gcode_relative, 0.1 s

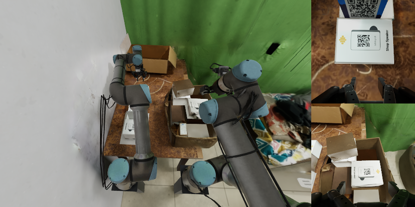R 373 -282 429, 47 1 -88, -2 -100 -2, 87. L 816 203 136, -14 0 -99, 0 100 0, 49. Camera -126 3 962, 62 4 -78, 4 -100 -2

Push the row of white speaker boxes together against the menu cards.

T2 G91 G1 X0.0 Y0.0 Z0.0 A0.0 B0.0 C0.0 S49.6
